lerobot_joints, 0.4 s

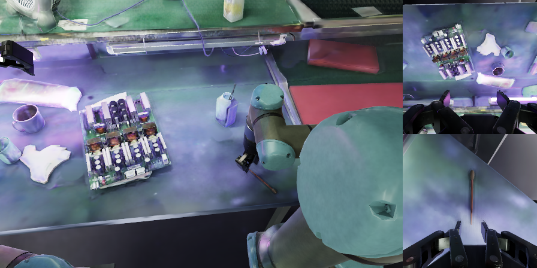R joints 87 -94 144 -141 -91 -39, 328 -193 32, 0 0 -100, -59 81 0, 42. L joints 72 -128 112 -104 -83 -14, 372 356 430, 50 -2 -87, 4 100 -1, 87. Camera -115 14 807, 60 -7 -80, -11 -99 0
{"right_j1.pos": 86.7, "right_j2.pos": -94.3, "right_j3.pos": 144.2, "right_j4.pos": -140.9, "right_j5.pos": -90.6, "right_j6.pos": -39.2, "right_grip.pos": 47, "left_j1.pos": 71.6, "left_j2.pos": -127.6, "left_j3.pos": 112.4, "left_j4.pos": -104.1, "left_j5.pos": -82.8, "left_j6.pos": -14.1, "left_grip.pos": 99}

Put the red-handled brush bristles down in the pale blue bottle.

{"right_j1.pos": 86.3, "right_j2.pos": -91.1, "right_j3.pos": 145.1, "right_j4.pos": -144.6, "right_j5.pos": -90.2, "right_j6.pos": -39.2, "right_grip.pos": 43, "left_j1.pos": 71.6, "left_j2.pos": -127.6, "left_j3.pos": 112.4, "left_j4.pos": -104.1, "left_j5.pos": -82.8, "left_j6.pos": -14.1, "left_grip.pos": 100}
